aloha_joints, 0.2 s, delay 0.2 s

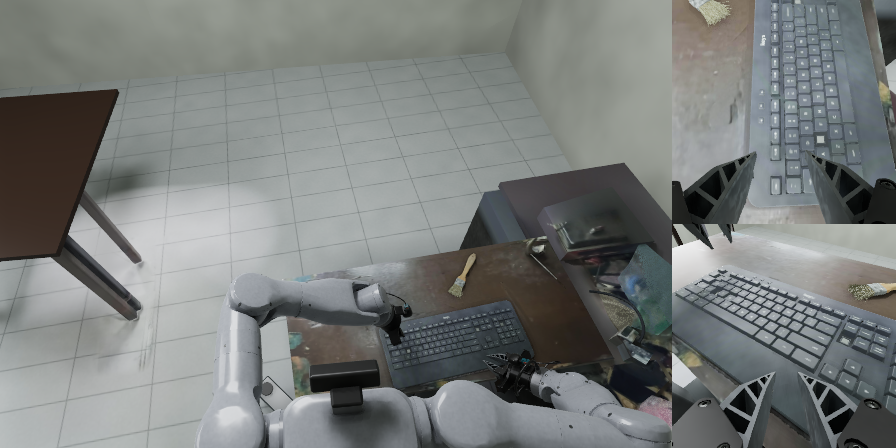R joints -6 14 -57 -84 59 -35 34, 209 -434 62, 60 50 -62, 64 -77 -1, 18. L joints 8 -87 25 -87 -87 39 3, 319 -183 85, 4 -42 -91, -99 -11 1, 40. Camera -94 11 1266, 57 -3 -82, -8 -100 -3
[0.133, -1.513, 0.438, -1.517, -1.517, 0.681, 0.055, 0.52, -0.106, 0.252, -0.990, -1.474, 1.035, -0.615, 0.593, 0.23]

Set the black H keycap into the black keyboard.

[0.033, -1.358, 0.490, -1.538, -1.421, 0.625, -0.136, 0.58, -0.150, 0.385, -0.814, -1.524, 1.004, -0.534, 0.708, 0.57]
